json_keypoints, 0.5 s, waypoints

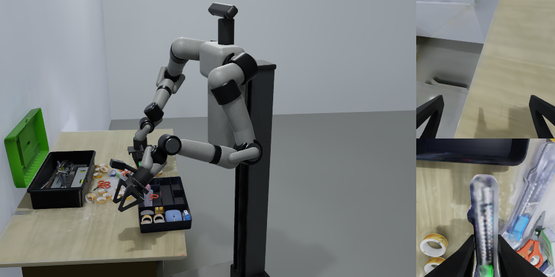R 327 -182 53, 1 1 -100, 99 -15 1, 22. L 512 271 148, 74 11 -67, -2 -98 -18, 89. Base. Camera 750 1572 836, -36 -87 -34, -92 38 0
{"right": {"points": [325.5, -182.4, 172.7, 305.6, -178.4, 52.5, 347.5, -184.8, 52.8]}, "left": {"points": [423.5, 258.1, 227.6, 511.1, 217.3, 138.0, 513.0, 324.6, 157.2]}, "base": [0.0, 0.0, 0.000]}

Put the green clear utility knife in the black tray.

{"right": {"points": [322.0, -180.9, 203.5, 311.0, -178.1, 83.6, 330.8, -180.9, 83.4]}, "left": {"points": [423.5, 257.9, 227.5, 511.2, 217.1, 137.9, 513.0, 324.4, 157.3]}, "base": [-0.1, -0.1, -0.001]}
